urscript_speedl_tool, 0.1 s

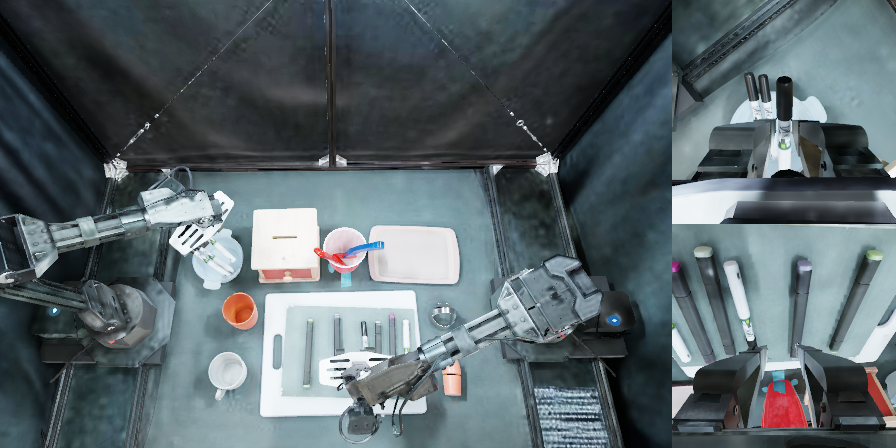R 30 965 148, -11 93 35, -99 -11 -3, 21. L -295 932 406, -27 94 22, 60 -2 80, 12. Camera 1061, 0 91 42, 100 0 0

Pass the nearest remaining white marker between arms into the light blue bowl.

speedl(in_tool([0.022, -0.036, 0.021, 0.09, 0.09, 0.01]), a=5) # right
rq_move(173) # right
speedl(in_tool([-0.011, -0.002, 0.042, 0.05, 0.06, -0.12]), a=5) # left
rq_move(255) # left
